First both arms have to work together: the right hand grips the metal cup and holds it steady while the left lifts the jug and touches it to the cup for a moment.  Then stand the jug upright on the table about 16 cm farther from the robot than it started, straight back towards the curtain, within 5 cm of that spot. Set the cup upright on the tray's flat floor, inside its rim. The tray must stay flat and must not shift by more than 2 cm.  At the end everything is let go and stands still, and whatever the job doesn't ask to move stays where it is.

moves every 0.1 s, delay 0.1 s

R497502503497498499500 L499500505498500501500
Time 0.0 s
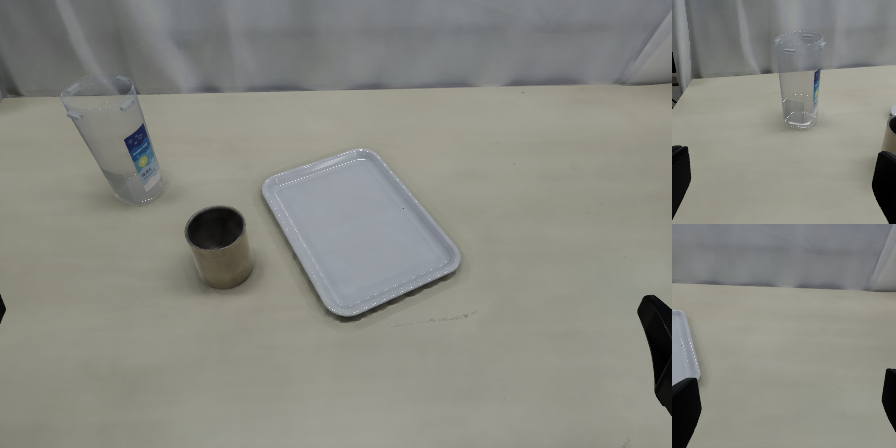C549 R574575298498525597599490504100 L423574295496524597599510502100

R494503507495496498500 L498501511496499502500
R486502515492492495500 L499499523494500503500
R479497523491488493500 L499495533494501504500
R471492528493485493500 L501491540497502503500
R467490530495484493500 L502489543499503502500
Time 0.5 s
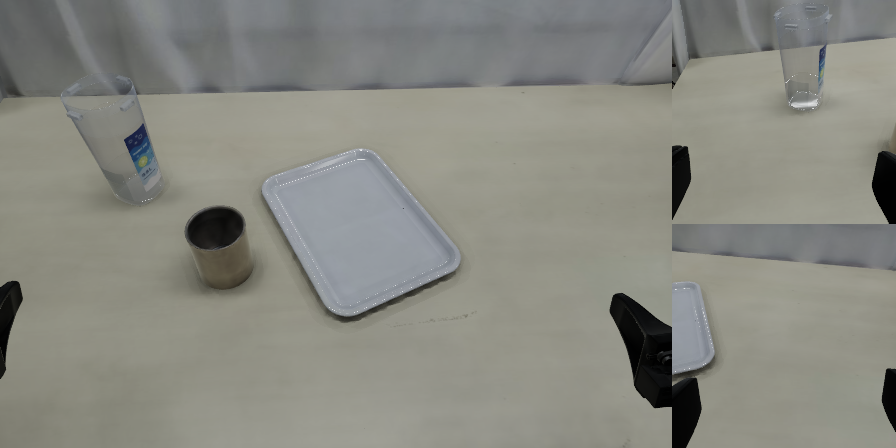C549 R569577302491537592598488515100 L422578302495535593599514500100

R468491528497485494500 L503490540500504501500
R466493527498486495500 L504493538501504500500
R464495527498486496500 L504496537501504499500
R462495527499485496500 L504498538501504498500
R471495521500489497500 L503496529502503498500
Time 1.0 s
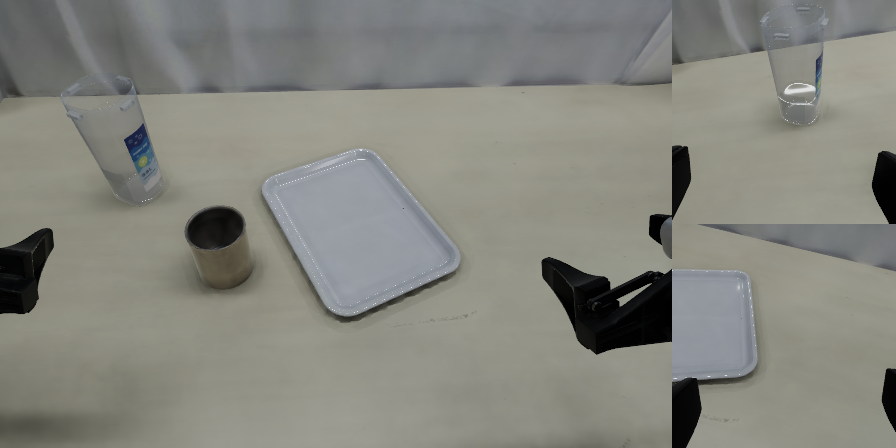C549 R556576313475546585592485536100 L423578316498540592599515495100

R470497519500489499500 L504498529503503497500
R466499520500488499500 L504503531502504496500
R461500522499486500500 L504504535502504495500
R469498518500489501500 L503501528502503496500
R467501515500489501500 L504503527503503496500
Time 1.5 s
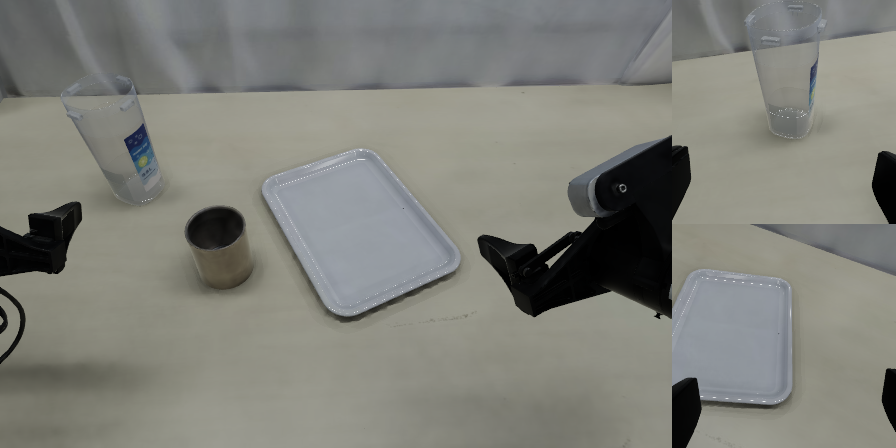C549 R543577321463550579585484550100 L424582327504542591599511490100

R463503515499488501500 L503506529503503495500
R458505517499487502500 L503509533503504495500
R467502513500490502500 L502505527503503496500
R466504511500490502500 L503506524503503496500
R463507511499489502500 L503508523503503495500
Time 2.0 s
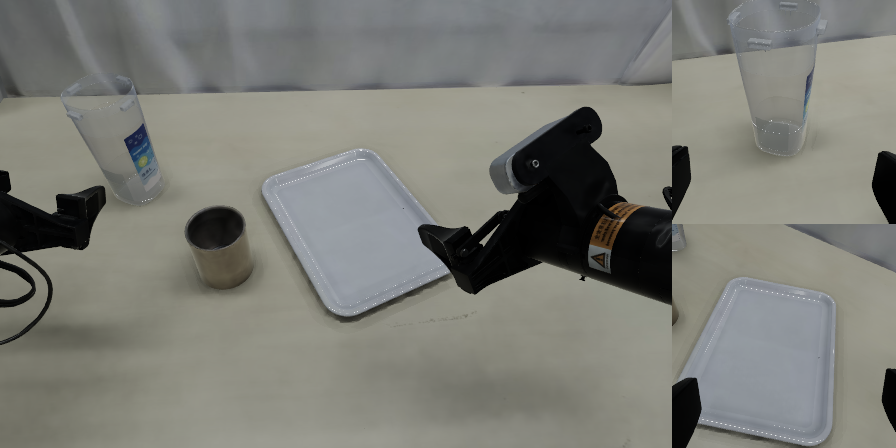C549 R531579326453552572578486561100 L425586337510541591599507486100

R457509513499487503500 L502510525503503495500
R466506510500490503500 L502505520503502496500
R466507507500490503500 L502504517503502496500
R463510506499489503500 L501504515503501496500
R457512507498487503500 L501505515503501496500
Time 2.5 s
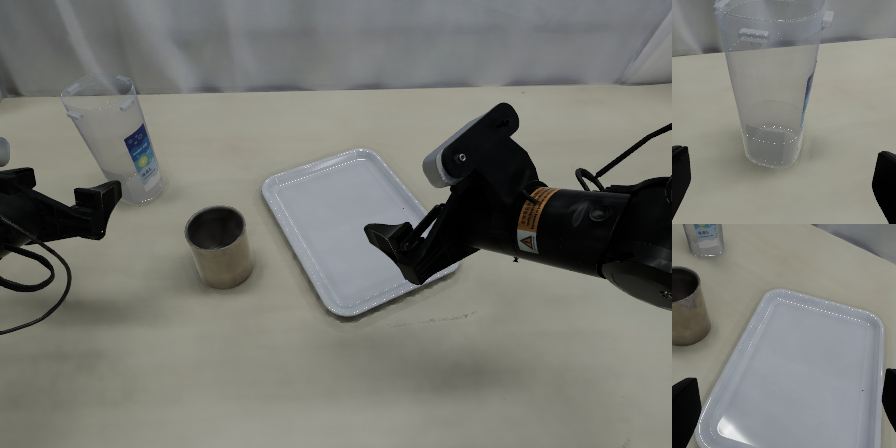C549 R516584331442552563568489572100 L426592344515540591599502483100

R466508505499490503500 L501502512503501497500
R466510503499490503500 L501499509503501498500
R463513502499489504500 L500497506
R458515502498488504500 L500496505
R466511500499490504500 L500496505
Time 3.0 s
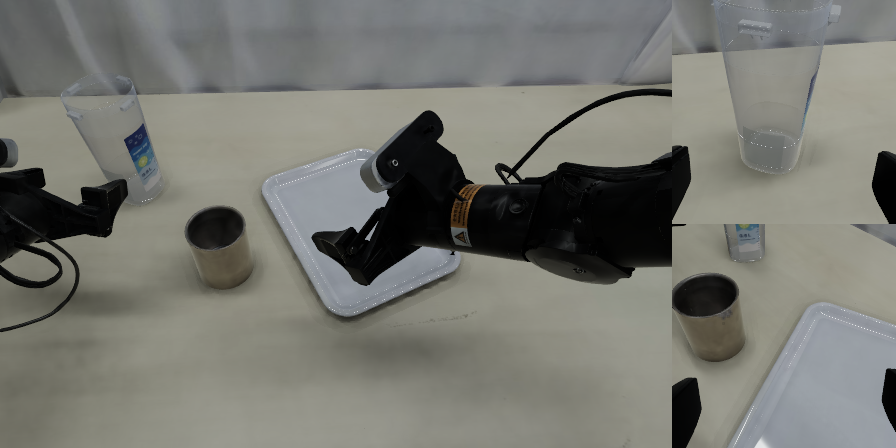C549 R502590333433552553558493581100 L426594346516539591598500482100

R468511498499490503500 L500496505
R469512497499490503500 L500496504
R470512497498491503500 L500497504
R473511496499492503500 L500497504
R479508497499494503500 L500497504
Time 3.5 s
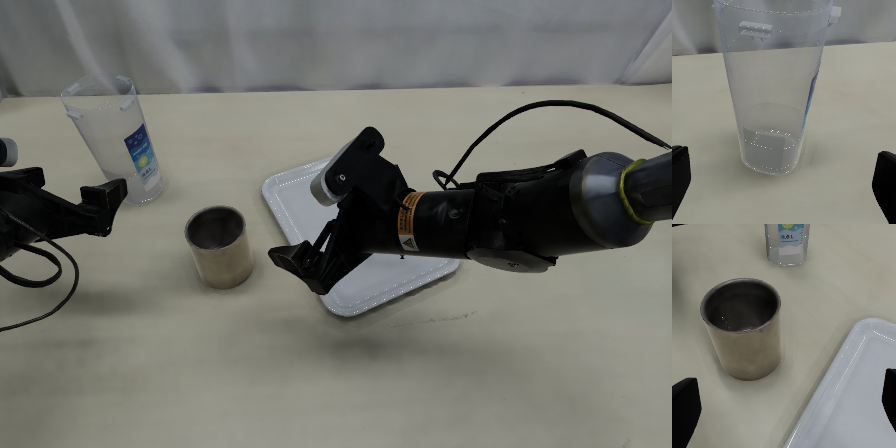C549 R490596333426551543548497588100 L426594347516538591598500482100

R482506497499494503500 L501497504
R485505497499495503500 L501497504
R487504497500495502500 L500497504
R488504497500496502500 L500497503
R488503497500496502500 L501497503
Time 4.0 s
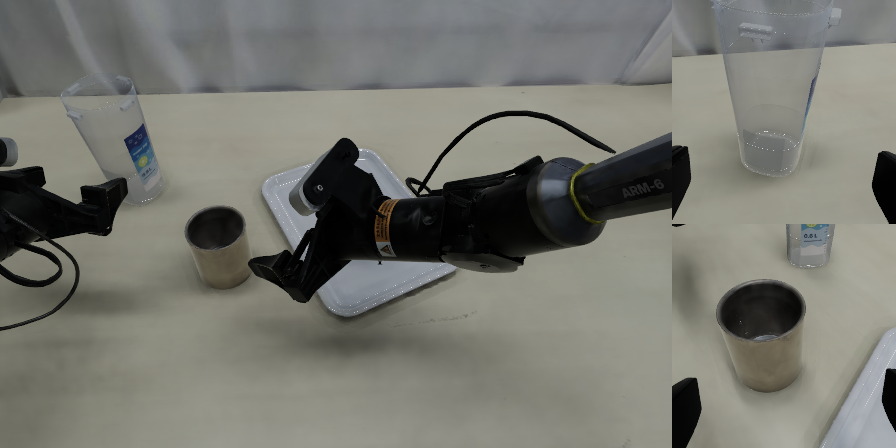C549 R484599332422551538543499590100 L426594347517538591598499482100

R488503497500496502500 L500497503
R489503497500496502500 L500497503
R491502497500497502500 L500497503
R494500497 L500497503
R495499498 L500498503
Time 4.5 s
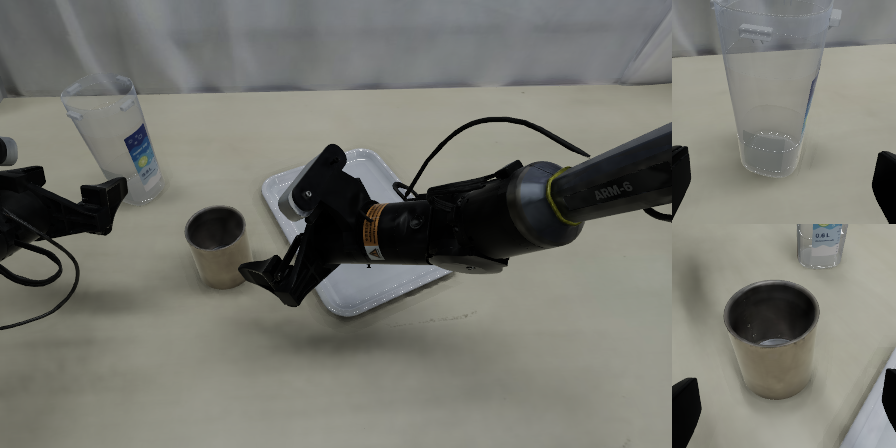C549 R482601332421550535541500591100 L426594347517538591598499482100

R496498498 L500498502
R496498498 L500499501
R497499498 L500499501
R497499498 L500498502
R497499498 L501499501
R497499498
R497499498
R497499499
R498500499
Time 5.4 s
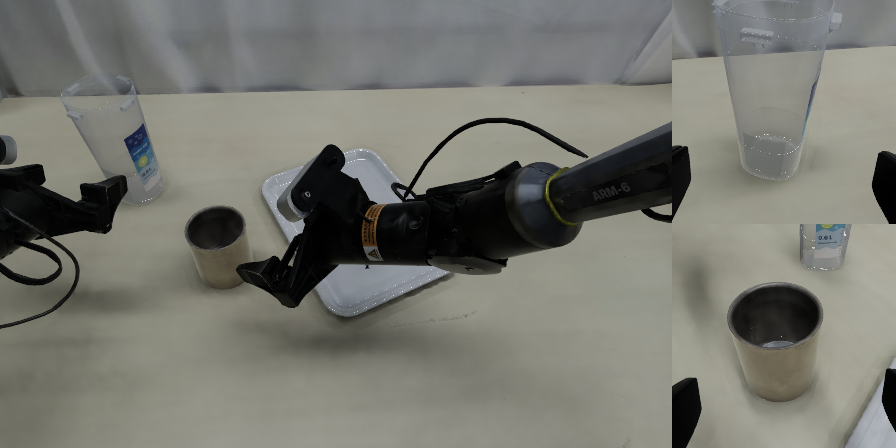C549 R481600332420549535540500591100 L426593347517537591598499482100

R498500499
R498499499
R498499499
R498499499
R498499499
R498499499
R498499499
R498499499
hold
R493503500 L500500508
R488506501 L500500515
R480512503 L501503527
R475515507 L503507534
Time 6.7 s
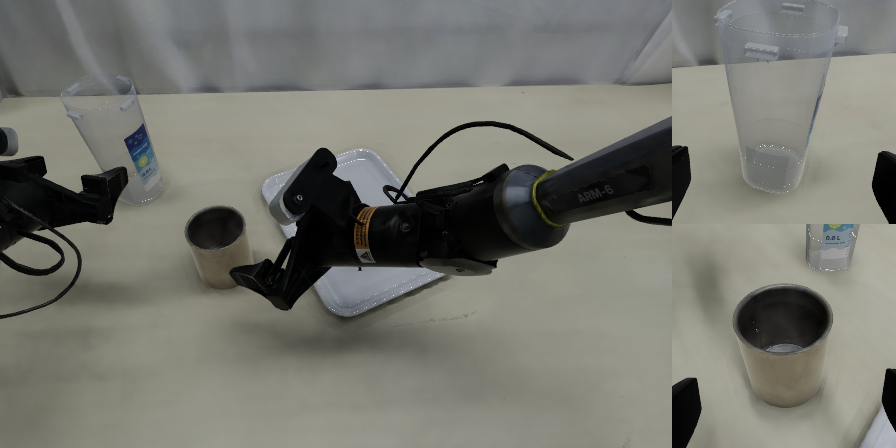C549 R478602331420549534539501592100 L426592351517535592598499482100

R473517510 L505513538
R474518512 L505515539497499500500
R484513510 L503513525497499500500
R489511509 L503512520497499500500
R490510508 L503512520
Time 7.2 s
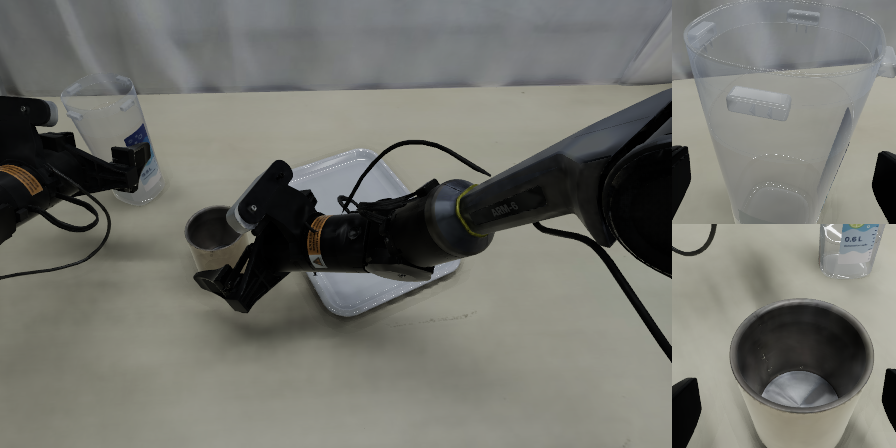C549 R467608334419548533538501592100 L427596366518535592598500481100

R492509508 L503510517
R494508506 L502508512
R497506505 L502507507
R497505505 L502506506
R499504504499501498460 L501505503498499500460
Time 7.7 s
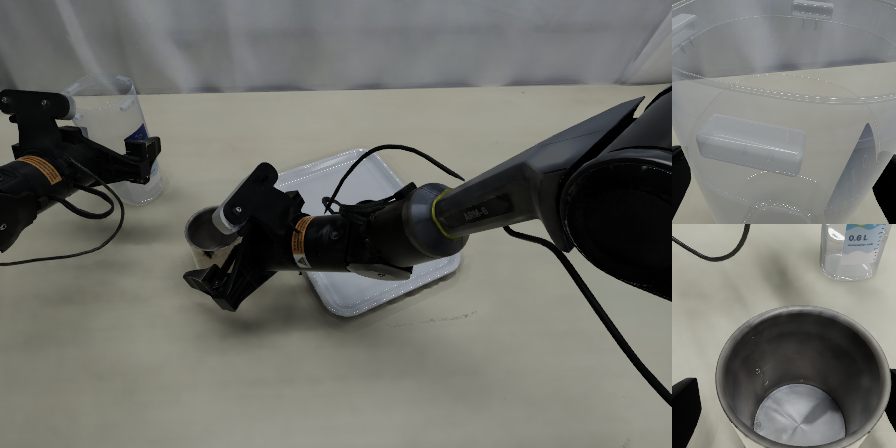C549 R464610336419548533538501593100 L428599372518536592598500481100

R501504503499501498460 L501504501498499500460
R502503502499501498460 L500504500498499500460
R503504501500501498460 L500503500498499500460
R503504501500501498460 L500503500498499500460
R503504501500501498460 L500503499498499500460
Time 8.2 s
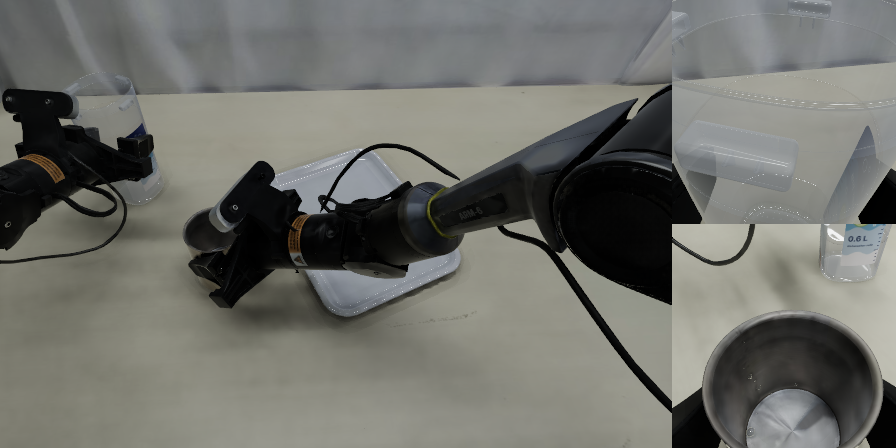C549 R463610336419548533538501592069 L429599373518536592598500481073

R503504501 L500498499500499500490
R503504501 L501492499
R503504501 L502483497502499500490
R503504501 L503476496
R503504501 L503475496503499500490
R503503501 L505473496504499499490
R503503501 L507474495504499499490
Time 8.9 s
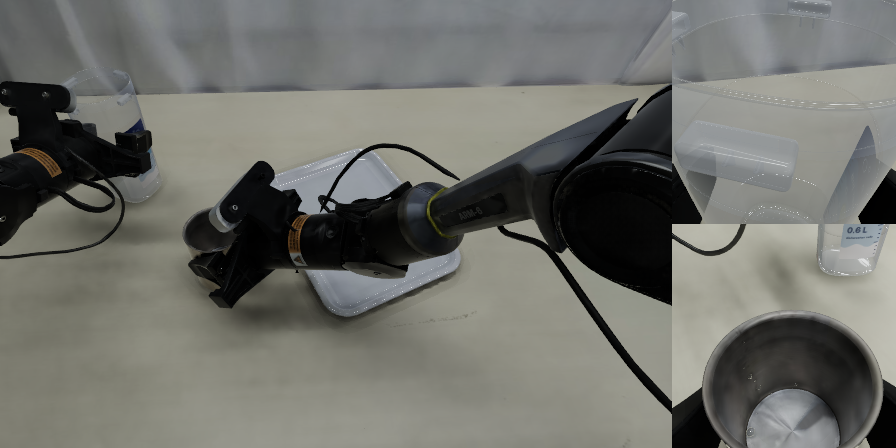C549 R463610336419548533538501592069 L429596372517537592598500482073

R503503501 L507476494503499499490
R502503501 L506478495
R502503501 L504480496
R503503501 L505482496
R503503501 L505483495
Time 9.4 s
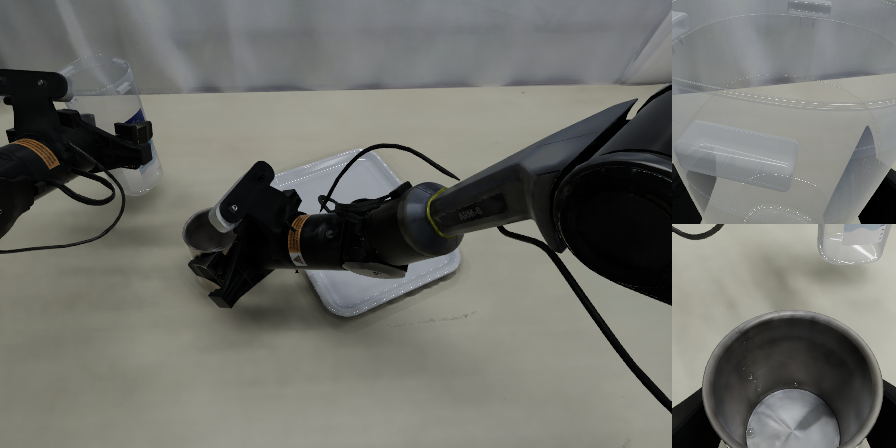C549 R463610336419548533538501592069 L431592370517536592598500482073

R503503501 L506483494
R502503501 L506483494
R502503500 L504484496503500500490
R502503501 L502486498503500500490
R503503501 L501488499503500500490
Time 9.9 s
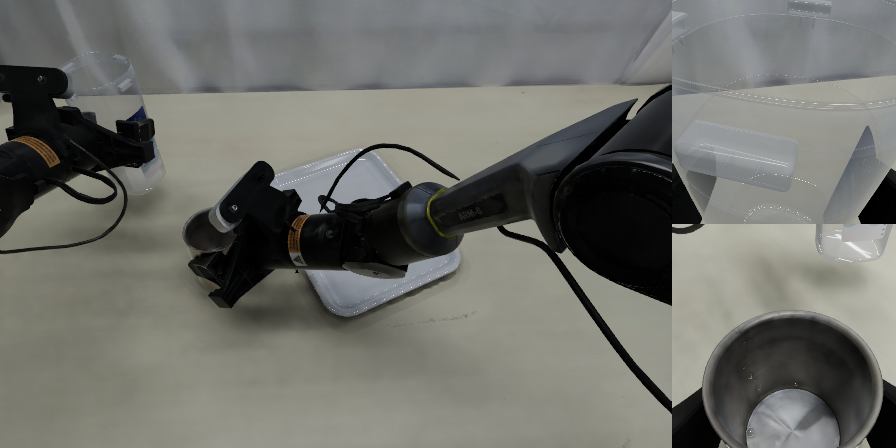C549 R463610336419548533538501592069 L433590369517536592598499482073

R503503501 L501488499
R502503501 L501488499503500500490
R502503501 L501488499503500500490
R502503501 L501488499503500500490
R503503501 L501488499503500500490
R503503501 L501488499503500500490
R502503501 L501490500
R502503500 L501493500
R502503500 L501496500
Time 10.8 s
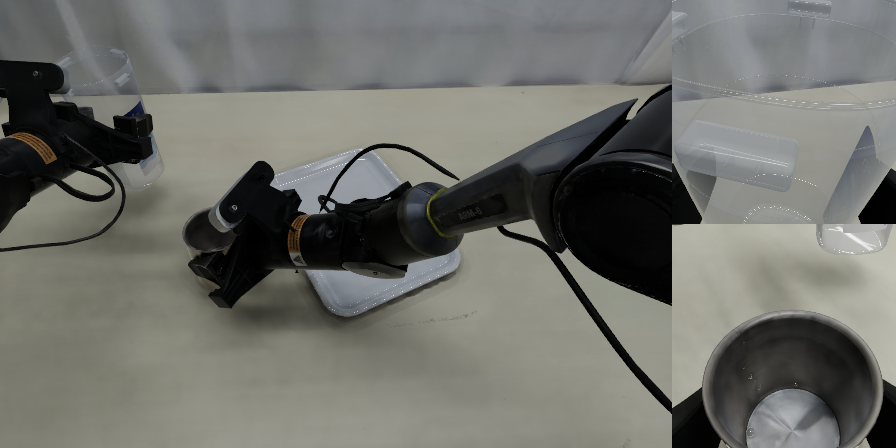C549 R463610336419548533538501592069 L433588368517534592598500482074

R502503500 L501497500
R503503501 L501497500
R503503501 L501497500
R502503500 L501497500
R502503500 L501498500
R502503500
R502503500
R502503500
R501501500 L501498499501502503490
R500499500500500500490 L503498498501504506490
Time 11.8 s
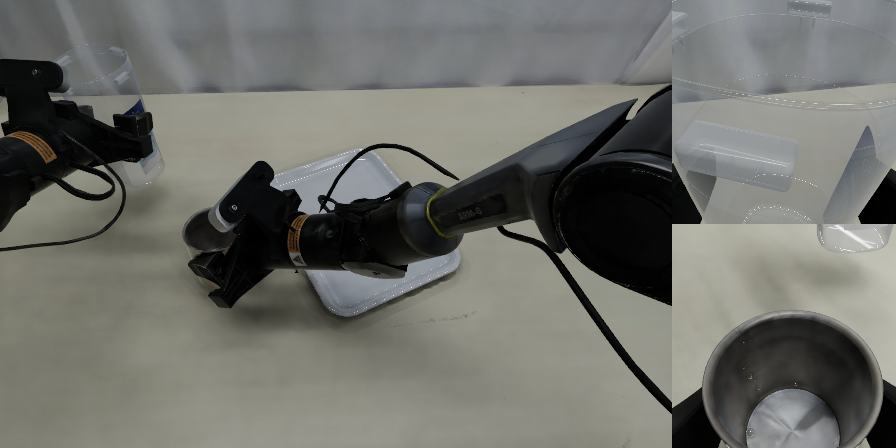C549 R463610336419548533538501592069 L433587368517534593598500483074

L505497496502507512490
L506497494502510516490
L507498491502512520490
L507499490502513522490
L507501489501513523490
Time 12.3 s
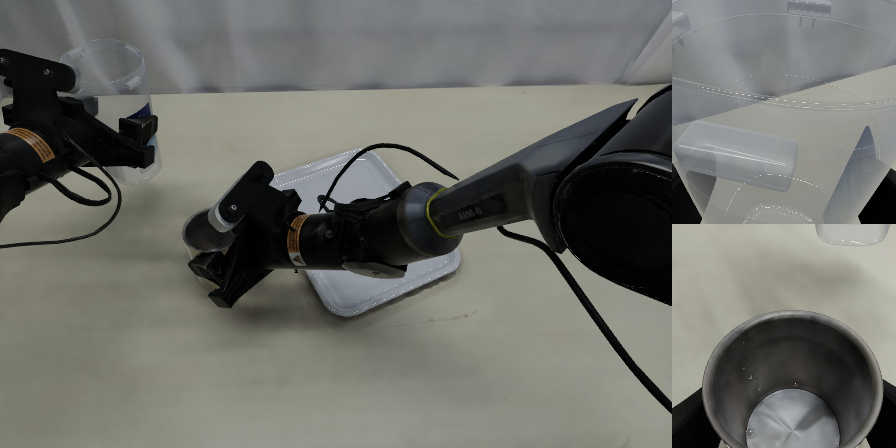C549 R463610336419548534538500592069 L436585366522533592594517471074

L505502490501513523490
L504503490501513523490
L504503489501513524490
L504504489501513524490
L504505489502513524490
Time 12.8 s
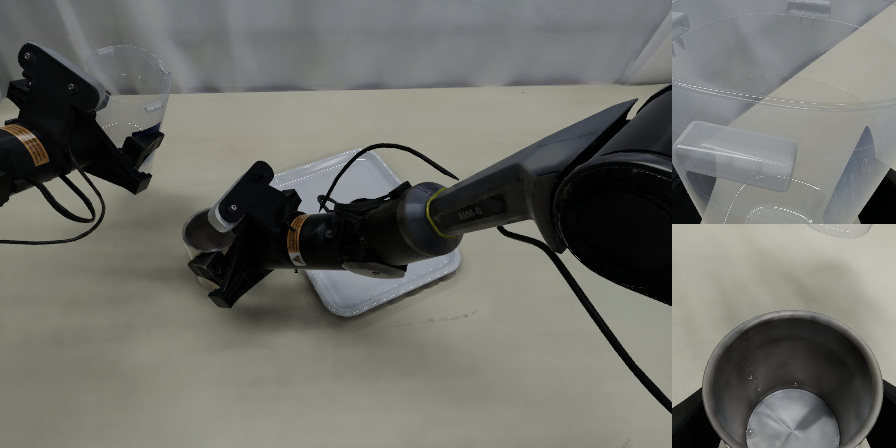C549 R463610336419548534538500592069 L440583362529538588577545455074

L504506489502513523490
L504507489501513523490
L504508490501512523490
L504509490501512524490
L503510491501512524490
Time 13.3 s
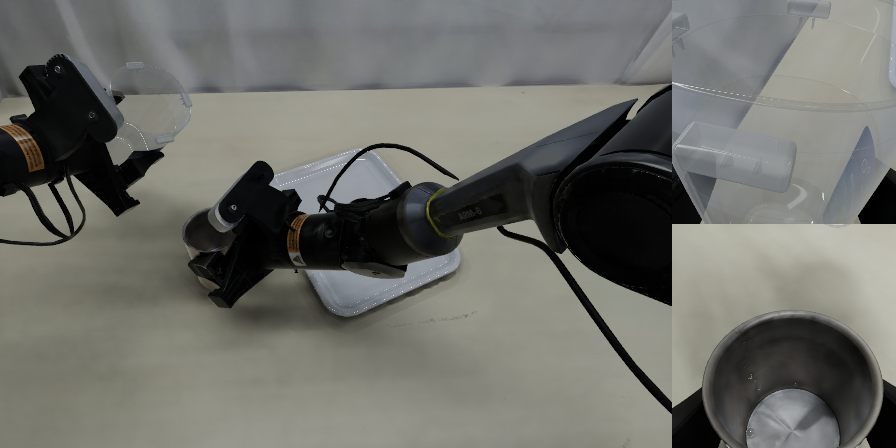C549 R463610336419548534538500592069 L443584358534544583550566445074

L505511491501513524490
L504513491501513523490
L504513492502513524490
L503515493502513523490
L503517493501512523490
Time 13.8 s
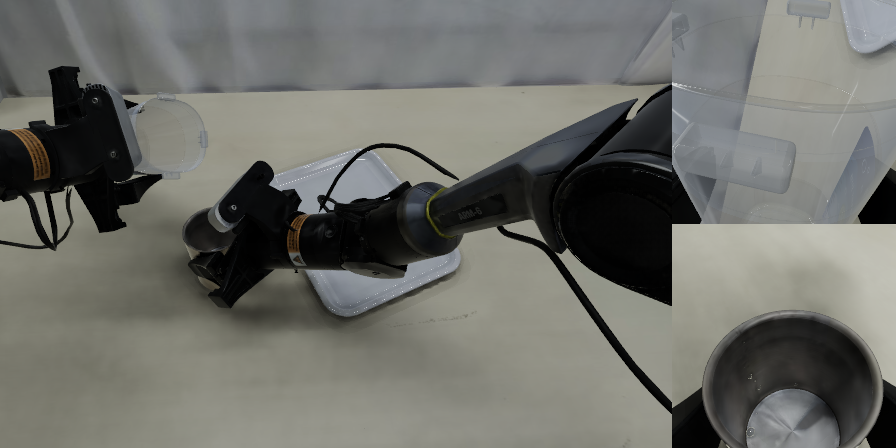C549 R463610336419548534538500592069 L445587355535551579516579441074

L502521494500508517490
L501524495499505512490
L499524496499503508490
L498521497498501504490
L498518498498500502490
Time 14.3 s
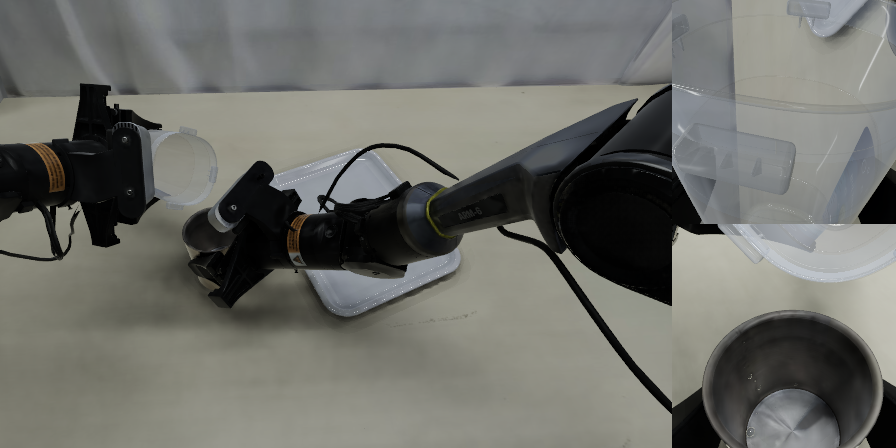C549 R463610336419548534538500592069 L447592353534555576494582443074

L499516499
L500516500
L500517500
L500517499
L500517499
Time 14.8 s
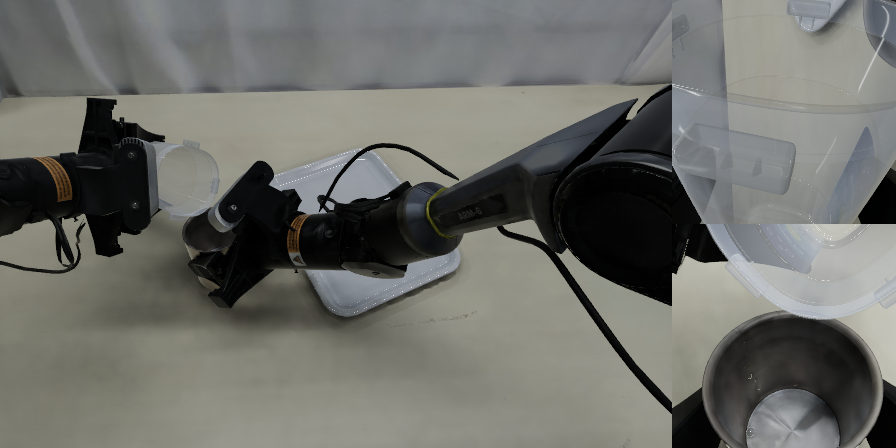C549 R463610336419548534538500592069 L447595353533556576493582443074

L499514499
L499511499
L500509499
L499509499
L499509499
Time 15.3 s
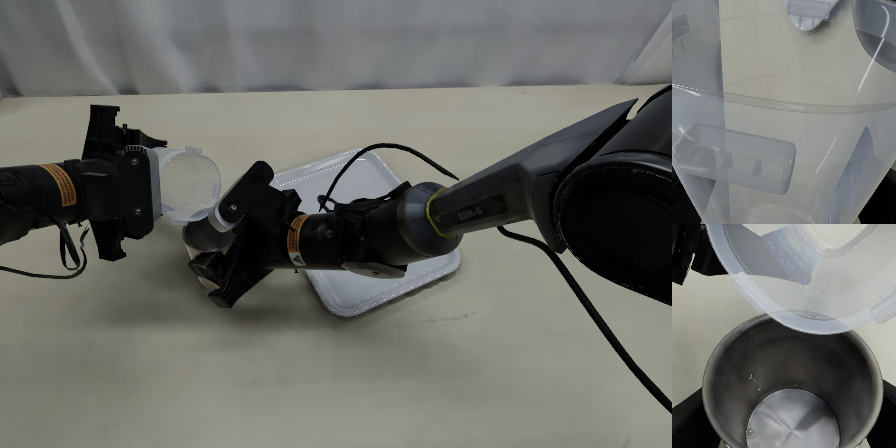C549 R463610336419548534539500592069 L447597353533555576493582443074

L499509499
L499509499
L499509499
L499509499
L499509499
L499508498
L498508498
L498507498
L498507498
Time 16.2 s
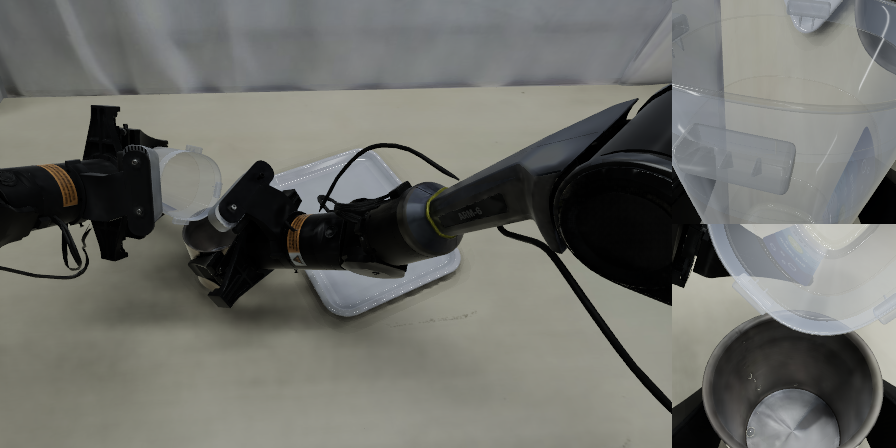C549 R463610336419548534539501592069 L447598353534555576494582444074

L498507498497500501490
L498507498497500501490
L498507498
L498506498
L498506498
L498506498
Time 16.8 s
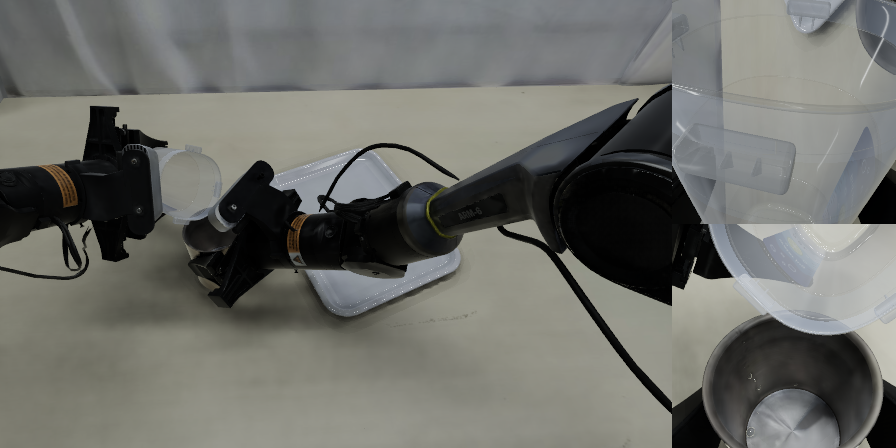C549 R463610336419548534539501592069 L447598353534555576496582443074

L498506499
L498505499
L498505498
L498506498
L498506498
L498505498
L498506498
L498496501499499499490
L498486504500498497490
L496481509499494492490
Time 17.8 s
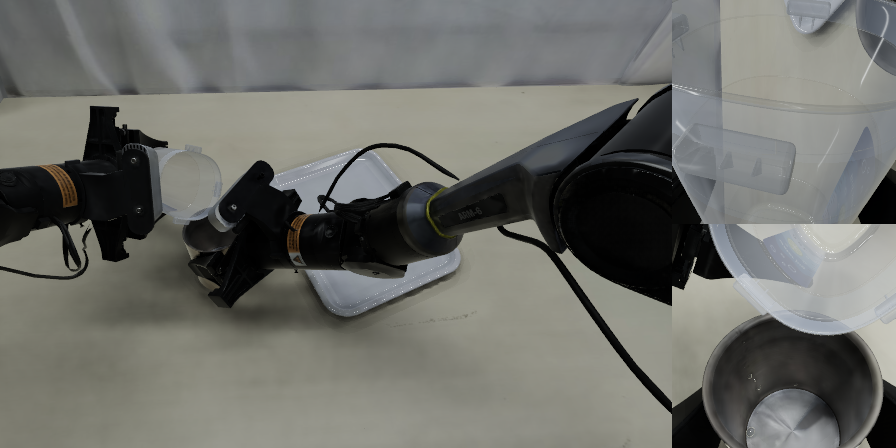C549 R463610336419548534539501592069 L447598353534555576497581442074

L494476514500490488490
L492471521500487484490
L490469525501485482490
R500493501501500501490 L489471528501484480490
R501486501502500502490 L488475529500484480490
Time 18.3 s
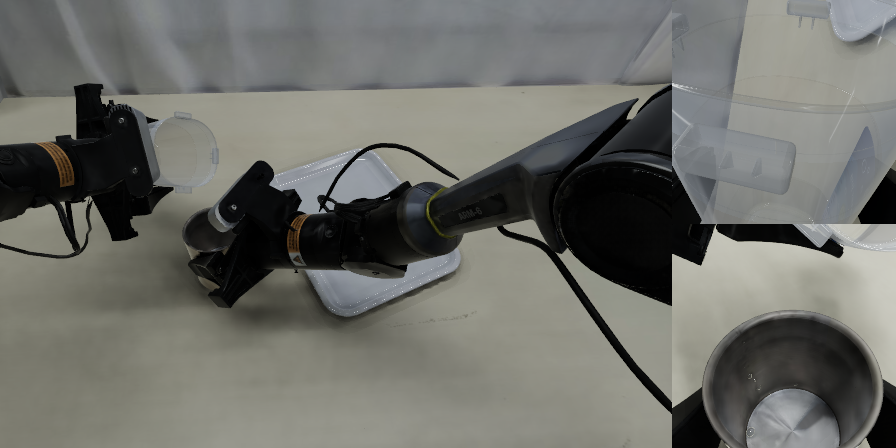C549 R463610336419548534539501592069 L446593358534552578518578440074

R504474503502502503490 L488479530500483479490
R506462506503503504490 L487482531499483479490
R515457513502508504490 L488485529499484480490
R523458518501512504490 L488486528499485481490
R523468518499513503490 L490488523500487485490
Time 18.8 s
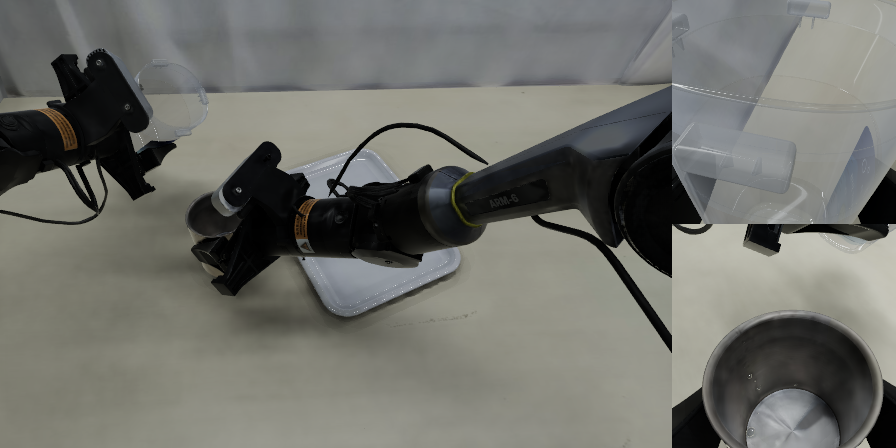C549 R467601337420547538542498591069 L443588369529546584549568446074

R528475521498517502490 L489488524500487485490
R532479523498520501490 L488488527499486483490
R525484519499515501490 L491488521500489486490
R527486521500516502490 L491488523500488485490
R531488522500519502490 L490489526500487484490
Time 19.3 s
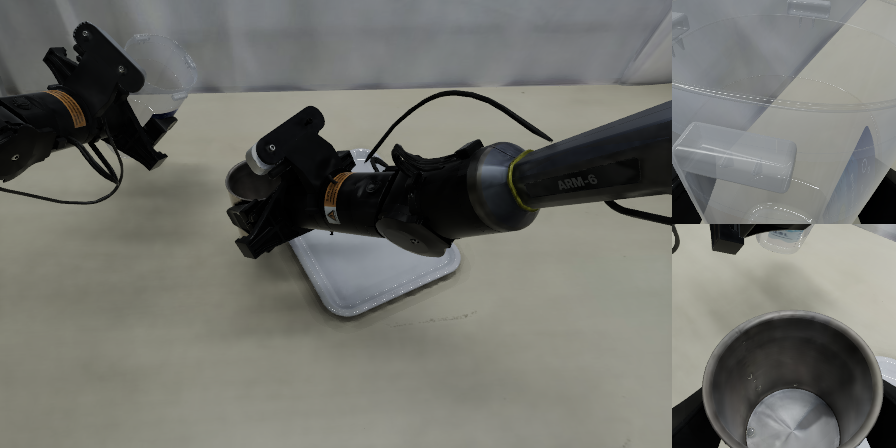C549 R478595343431550552560500580069 L440587378523543587569556454074

R537490525500522501490 L489489529500485481490
R540492528501522502490 L489489529500485481490
R532492523501517502490 L493489522500489485490
R531497522502514502490 L494490521501490486490
R531500523503512503490 L496490521501490486490
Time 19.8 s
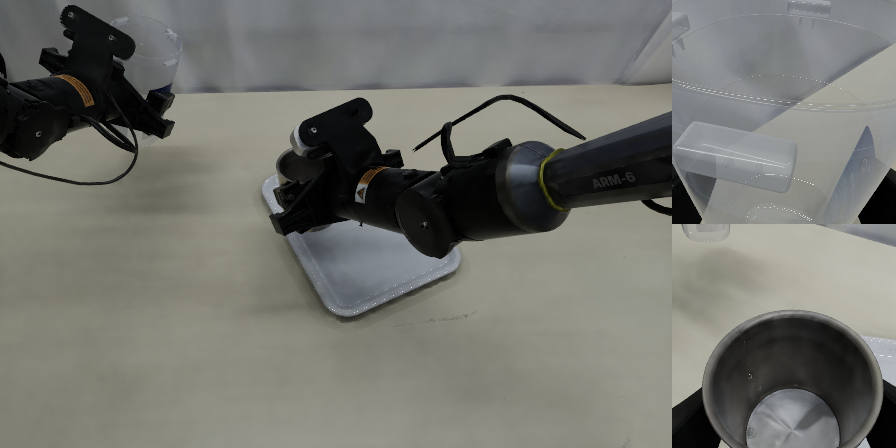C549 R492596351447553566578500562069 L435587387516542590586539467074

R532501523503511503490 L496490521501490486490
R528508523503508504490 L495490524500488484490
R524518520503505503490 L493491527500486482490
R515521515503503503490 L492493530501485480490
R507519510503501503490 L492494530501485479490
